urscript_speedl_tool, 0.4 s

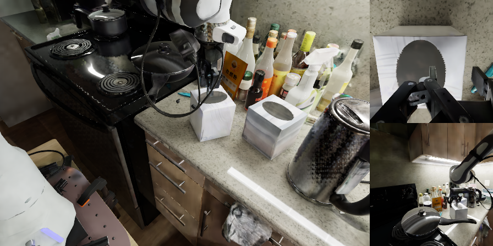R 69 401 591, 0 100 0, -30 0 96, 52. Camera 534, 0 68 73, 100 0 0

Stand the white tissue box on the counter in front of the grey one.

speedl(in_tool([0.000, 0.000, 0.044, 0.00, 0.00, 0.00]), a=5)
rq_move(105)
